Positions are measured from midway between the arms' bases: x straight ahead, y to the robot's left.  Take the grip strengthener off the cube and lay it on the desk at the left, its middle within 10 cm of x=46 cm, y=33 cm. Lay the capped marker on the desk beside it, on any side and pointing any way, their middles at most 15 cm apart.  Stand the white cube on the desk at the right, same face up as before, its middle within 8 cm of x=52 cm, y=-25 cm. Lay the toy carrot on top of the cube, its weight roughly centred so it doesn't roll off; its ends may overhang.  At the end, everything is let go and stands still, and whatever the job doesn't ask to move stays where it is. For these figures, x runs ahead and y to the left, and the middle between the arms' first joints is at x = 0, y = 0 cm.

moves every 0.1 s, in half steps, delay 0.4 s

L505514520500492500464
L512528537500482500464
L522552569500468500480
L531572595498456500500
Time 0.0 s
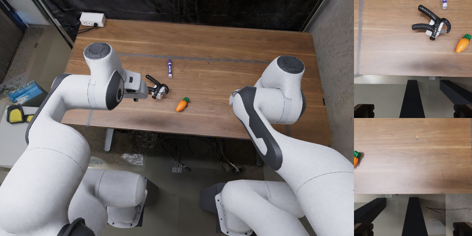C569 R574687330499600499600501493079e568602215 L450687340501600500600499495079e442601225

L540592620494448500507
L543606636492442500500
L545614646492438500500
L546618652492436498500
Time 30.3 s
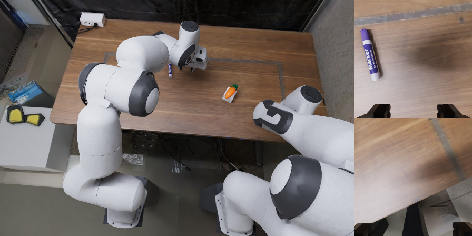C569 R607722327500600500587500452078e569595247 L507734409499600499599501486046e461623317

L488542573502482498500
L505542564502484498500
L513536549500486498500
L514528539498488500500
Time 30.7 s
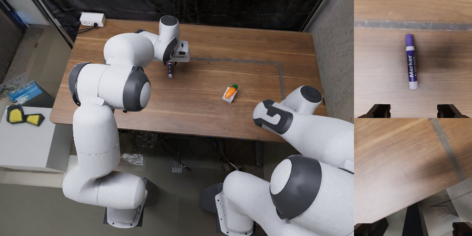C569 R607722327500600500587500452078e569595247 L490735417499600500600501500046e457625320

L511520527498492500500
L509514520498494502500
L507510514
L505510510
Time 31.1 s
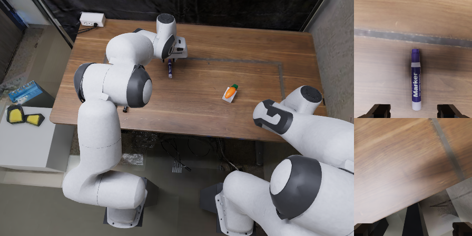C569 R607722327500600500587500452078e569595247 L490739424501600501600499504046e457631324

L502508508
L502510506
L502510506
L502510506
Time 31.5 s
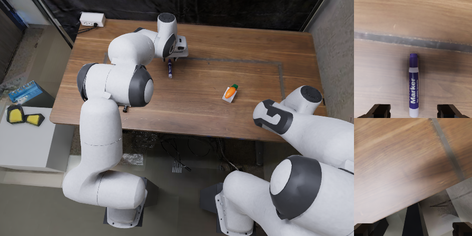C569 R607721327500600500587500452078e569595247 L491740426501600500600499506046e457633326

L502510506
L502510506
L502510506
L502508506
L502506504
L500504504
hold
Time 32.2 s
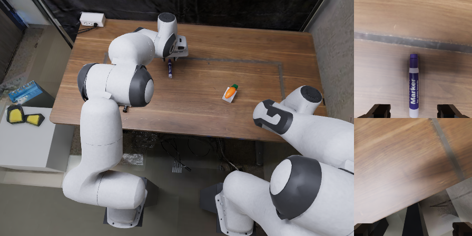C569 R607722327500600500587500452078e569595247 L491740426500600500600500506046e458633326

hold
hold
hold
hold
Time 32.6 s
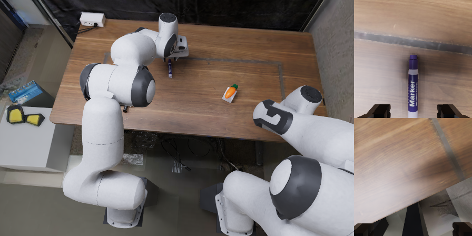C569 R607722327500600500587500452078e569595247 L491742427500600500600500507046e459635326

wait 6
L500522496
L500546496500502500500
L500570496
L502584498502504498500
L504580504504504498500
L504570508506504498500
L505552512506504500500
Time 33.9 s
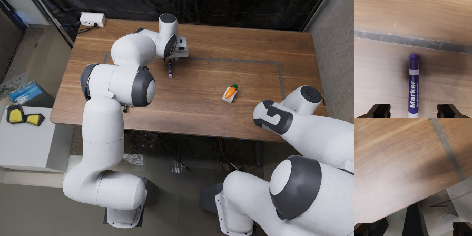C569 R607722327500600500587500452078e569595247 L491744426499600499600501508046e459636327

L503540514506504500500
L503530514506504500500
L505526514506504500500
L505522514506504500500
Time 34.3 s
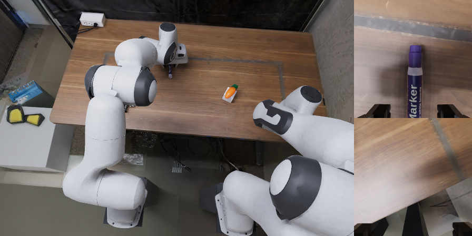C569 R607722327500600500587500452078e569595247 L491756424500600497600500508046e459641330

L505518514506504500500
L505514512506504500500
L503510512506504500500
L503508512506504500460
